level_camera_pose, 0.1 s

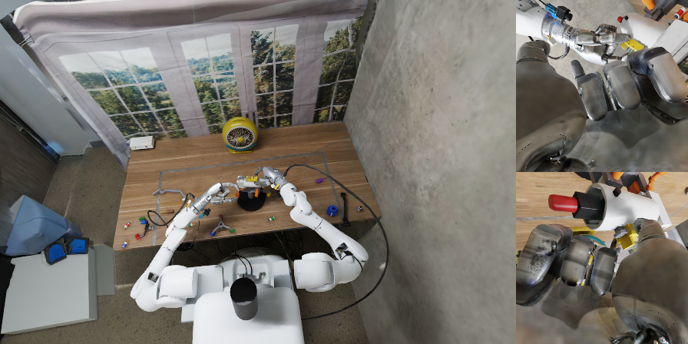R -26 1188 729, -62 78 10, -14 2 -99, 23, tips -36 -149 237, -35 -181 238, -11 -149 138, 8 -150 135, 27 -154 126. L -112 1117 603, 98 8 -20, 20 -7 98, 34, tips -54 145 233, -53 188 233, -27 152 133, -6 155 129, 17 164 122. Camera 1406, -1 84 55, 100 1 0
R493797432438578510486502401023t500500500i500500500m500500500r500500500l500500500 L472779401598508480520493598034t500500500i500500500m500500500r500500500l500500500

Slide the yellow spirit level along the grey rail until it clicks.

R493797432438578510486502401000 L472779401598508480520493598037t500501500i500499500
